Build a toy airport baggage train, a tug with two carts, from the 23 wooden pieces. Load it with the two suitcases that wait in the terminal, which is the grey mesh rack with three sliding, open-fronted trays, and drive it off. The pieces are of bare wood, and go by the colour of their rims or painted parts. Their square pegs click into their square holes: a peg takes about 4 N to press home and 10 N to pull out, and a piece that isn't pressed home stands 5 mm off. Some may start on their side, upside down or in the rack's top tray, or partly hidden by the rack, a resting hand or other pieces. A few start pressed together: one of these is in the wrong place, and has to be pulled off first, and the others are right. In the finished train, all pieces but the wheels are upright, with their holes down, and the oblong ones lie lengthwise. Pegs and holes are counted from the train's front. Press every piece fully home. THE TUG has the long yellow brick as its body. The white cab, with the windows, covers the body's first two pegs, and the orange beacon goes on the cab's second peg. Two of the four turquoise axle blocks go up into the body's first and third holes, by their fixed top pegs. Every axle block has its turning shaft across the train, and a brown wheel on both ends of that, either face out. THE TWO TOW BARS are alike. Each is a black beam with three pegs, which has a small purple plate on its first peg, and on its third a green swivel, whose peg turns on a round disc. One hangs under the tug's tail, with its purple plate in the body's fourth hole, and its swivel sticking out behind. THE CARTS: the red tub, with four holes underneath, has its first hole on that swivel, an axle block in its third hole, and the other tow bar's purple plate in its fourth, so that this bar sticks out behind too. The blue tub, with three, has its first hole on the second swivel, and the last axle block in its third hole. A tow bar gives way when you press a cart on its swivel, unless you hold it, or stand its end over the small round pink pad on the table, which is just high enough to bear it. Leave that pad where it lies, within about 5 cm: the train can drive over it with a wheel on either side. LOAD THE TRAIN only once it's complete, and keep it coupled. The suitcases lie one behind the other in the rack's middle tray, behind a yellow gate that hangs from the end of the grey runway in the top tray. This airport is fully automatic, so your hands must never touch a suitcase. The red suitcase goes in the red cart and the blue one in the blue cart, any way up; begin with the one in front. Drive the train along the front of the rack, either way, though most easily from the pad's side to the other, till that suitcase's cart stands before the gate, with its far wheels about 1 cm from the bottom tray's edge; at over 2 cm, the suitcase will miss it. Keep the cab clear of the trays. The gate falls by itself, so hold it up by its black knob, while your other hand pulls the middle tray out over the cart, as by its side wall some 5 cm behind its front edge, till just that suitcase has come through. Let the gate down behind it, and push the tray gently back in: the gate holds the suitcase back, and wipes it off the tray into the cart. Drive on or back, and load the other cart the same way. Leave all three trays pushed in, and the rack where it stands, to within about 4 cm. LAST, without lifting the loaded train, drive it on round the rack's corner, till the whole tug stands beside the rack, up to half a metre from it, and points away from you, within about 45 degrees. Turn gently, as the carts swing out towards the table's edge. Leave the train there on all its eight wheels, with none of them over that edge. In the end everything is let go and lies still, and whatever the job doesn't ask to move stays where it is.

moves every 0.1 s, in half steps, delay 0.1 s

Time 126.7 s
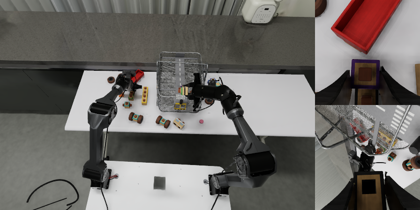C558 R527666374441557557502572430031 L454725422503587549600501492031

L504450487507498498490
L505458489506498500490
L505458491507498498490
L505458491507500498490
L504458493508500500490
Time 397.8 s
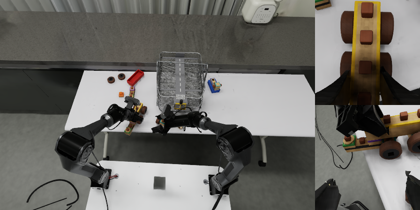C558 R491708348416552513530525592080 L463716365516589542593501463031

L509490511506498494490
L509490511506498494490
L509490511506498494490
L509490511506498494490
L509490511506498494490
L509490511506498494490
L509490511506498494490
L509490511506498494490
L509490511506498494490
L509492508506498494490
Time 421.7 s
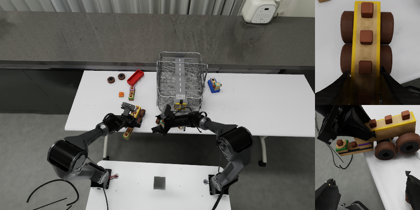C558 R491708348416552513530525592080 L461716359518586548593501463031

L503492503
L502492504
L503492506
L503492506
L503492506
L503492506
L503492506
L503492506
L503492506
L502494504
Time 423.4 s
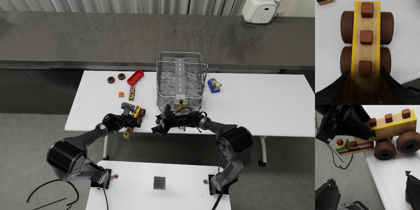C558 R491708348416552513530525592080 L461715359520585550592501462031

L499502507487498505490
L500506506486498503490
L499510504485496505490
L497510503487496505490
L497512503489498503490
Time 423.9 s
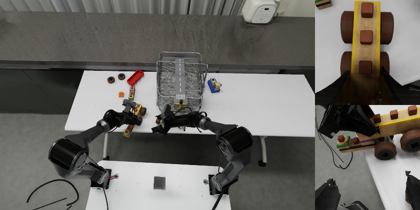C558 R491708348416552513530525592080 L462714361518587546592501461031

L497512503492498503490
L499510501493498502490
L497510500493498502490
L497510500493498502490
L497510500493498502490
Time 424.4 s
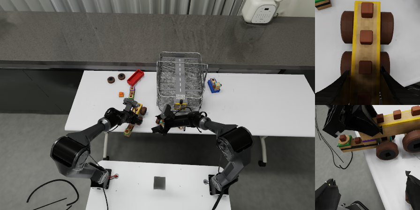C558 R491708348416552513530525592080 L462714362518588545592502461031

L497510500493496502490
L496510499494496500490
L496510499494496500490
L497508500494498500490
L497508500494498500490
L497508500494498500490
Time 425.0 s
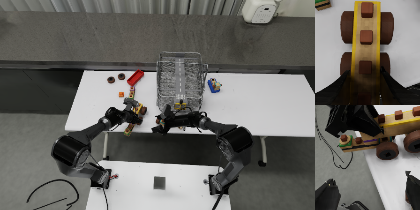C558 R491708348416552513530525592080 L463714363517588545592501461031

L497508500494498500490
L496508499494496500490
L496508499494496500490
L497508497494496500490
L497508497494498500490
L497508497494498500490
L497508497494498500490
L496508499494496500490
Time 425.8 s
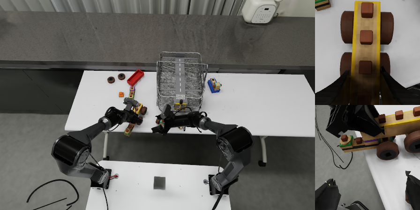C558 R491708348416552513530525592080 L463714363518588545592501461031

L496508499494496500490
L496508499494496500490
L496506499
L496508499496498502490
L496508499496498502490
L496508499494498500490
L497508497494498500490
L497508497496498502490
L497508497496496502490
L496508499494496500490
L494508497494498500490
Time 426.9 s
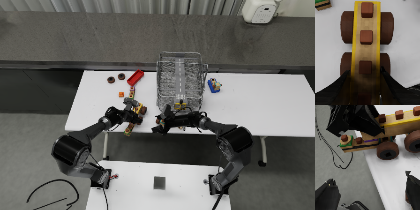C558 R491708348416552513530525592080 L463714363518588545592501462031

L496508499
L497508497
L497508497496498502490
L497508497496496502490
L497508497496496502490
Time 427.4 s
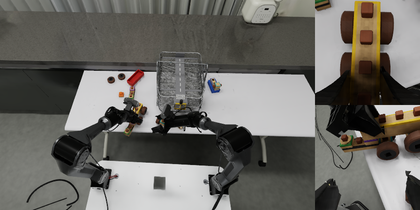C558 R491708348416552513530525592080 L463714363518588544592501461031

L496508499496498502490
L496508499
L497508497
L497506497
L497504497500500500490
L497506497501500499490
L498508496503502497490
L498508496
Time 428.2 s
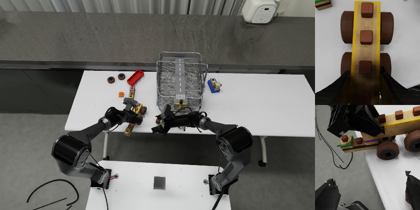C558 R491708348416552513530525592080 L462715363518587545592501462031

L498506496503500497490
hold
L499502499
hold
hold
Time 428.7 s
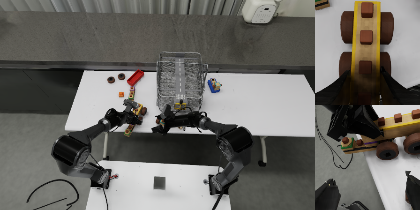C558 R491708348416552513530525592080 L463716363519587546592501460031

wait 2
L497500500
L496498502
L496498502
L496500502
L499502499
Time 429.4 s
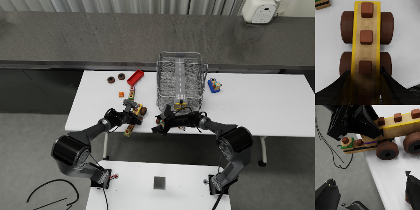C558 R491708348416552513530525592080 L462716363519587546592501461031

L501502499
L501504499
hold
L500504500
L500504500
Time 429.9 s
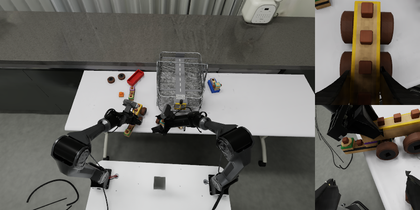C558 R491708348416552513530525592080 L462716363519586547592501461031

L500504500
L500506500
L499506501
L500506500
L500506500
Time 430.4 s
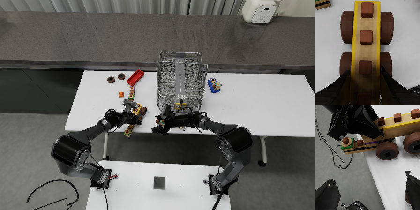C558 R491708348416552513530525592080 L462716363519586547592500461031

L499506499
L499506499
L499506499
L500504500
L500504500
L500504500
L500504500
L500504500
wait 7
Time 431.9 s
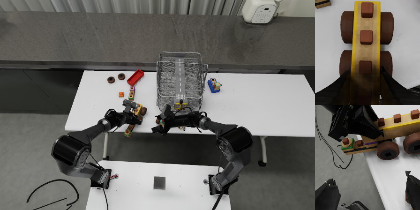C558 R491708348416552513530525592080 L462717363519586547592500462031

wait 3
L500498503
L502500504
L500500506
L500498508
L500498508
L500500508
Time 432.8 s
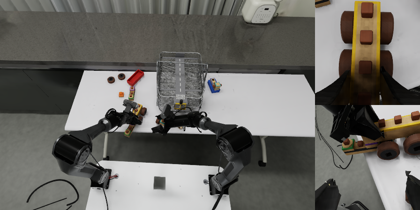C558 R491708348416552513530525592080 L462717363519587546592500462031

L500500508
L500500508
L500500508
L502498507
L502500507
